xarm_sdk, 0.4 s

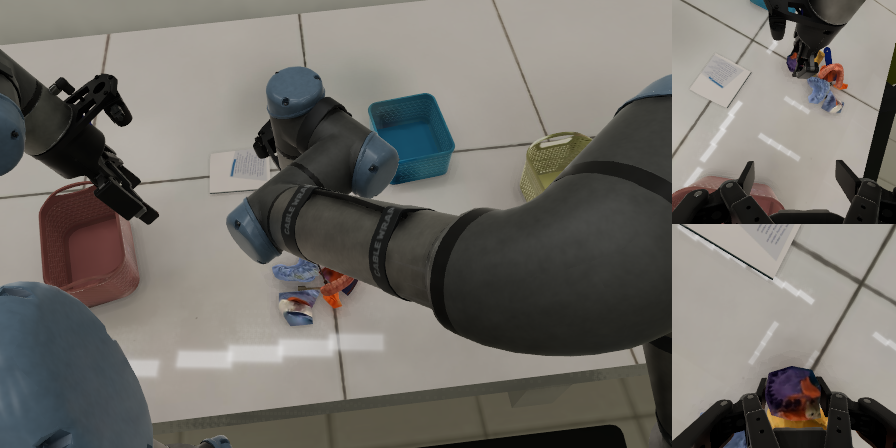R 535 78 24, 0 0 -100, 59 -81 0, 57. L 460 303 192, 0 -39 -92, -82 -53 22, 88. Camera 8 -11 855, 53 5 -85, 3 -100 -4
right.set_servo_cartesian([535.3, 77.5, 24.3, 179.7, 0.0, 36.0])
right.set_gripper_position(551)
left.set_servo_cartesian([460.2, 302.9, 191.9, 166.3, -18.6, -52.4])
left.set_gripper_position(850)

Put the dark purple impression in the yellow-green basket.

right.set_servo_cartesian([535.7, 76.9, 71.6, 179.7, 0.0, 36.2])
right.set_gripper_position(169)
left.set_servo_cartesian([460.2, 302.8, 192.0, 166.3, -18.7, -52.5])
